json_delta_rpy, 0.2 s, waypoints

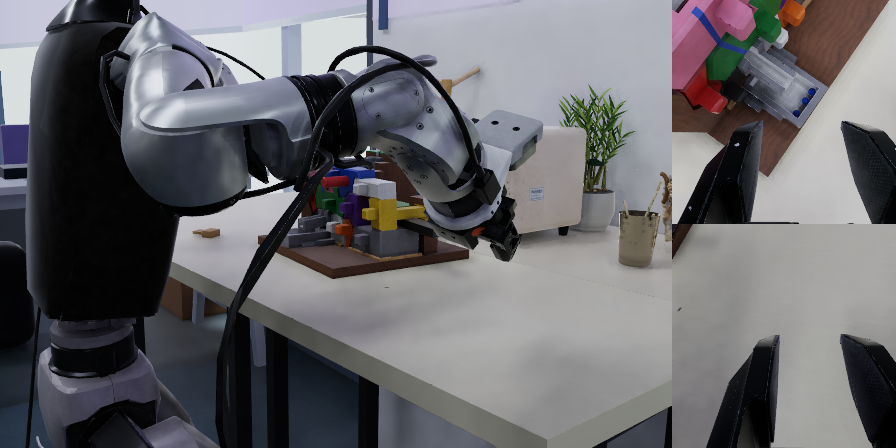R 235 -301 98, 74 34 -59, 26 -94 -22, 34. L 266 167 116, 29 -50 -82, -86 -51 0, 44. Camera -232 -733 236, 55 81 -19, 83 -56 0

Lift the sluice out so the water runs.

{"done": true}
